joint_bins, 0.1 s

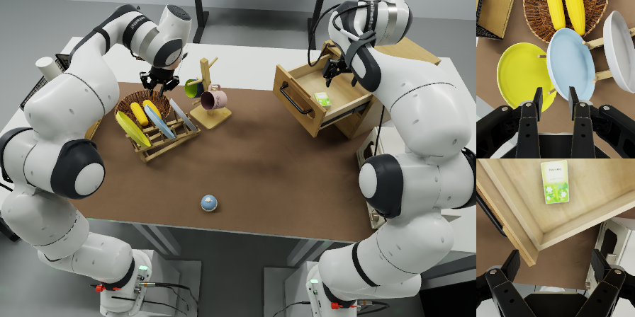R joints -3 7 6 -81 -1 88 -2, 584 -356 380, 1 1 -100, 10 -99 -1, 88. L joints -11 7 -13 -91 26 88 -42, 570 309 317, 3 43 -90, 36 -84 -40, 34. Camera -143 -47 998, 54 3 -84, 7 -100 0

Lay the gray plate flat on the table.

128 128 128 128 128 128 128 255 121 138 127 137 136 118 112 100
